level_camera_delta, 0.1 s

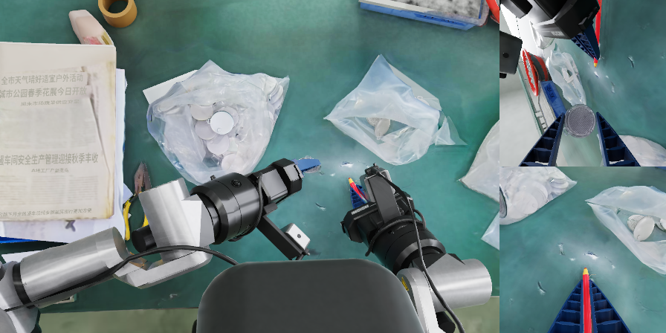R 191 1092 172, -28 74 61, 91 0 42, 7. L 92 1002 196, 71 59 39, -52 81 -28, 41. Camera 1117, 0 98 20, 100 0 0

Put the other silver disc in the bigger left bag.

R500500500500500500493 L495499502496496497489
